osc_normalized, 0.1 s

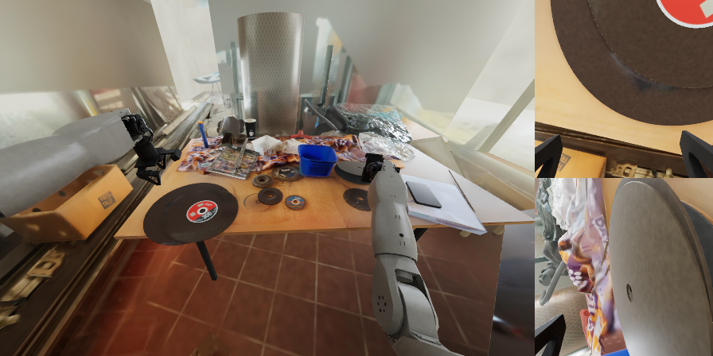R 868 -431 75, 84 -28 -46, -44 15 -89, 88. L 703 479 159, 17 3 -99, -97 -17 -17, 90. Base. Camera 154 58 532, 81 1 -58, 0 -100 -1

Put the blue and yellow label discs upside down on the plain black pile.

[-0.055, 0.022, -0.006, 0.003, 0.004, 0.000, -0.95, 0.000, 0.000, 0.000, 0.000, 0.000, 0.000, -0.98, 0.000, 0.000, 0.000]
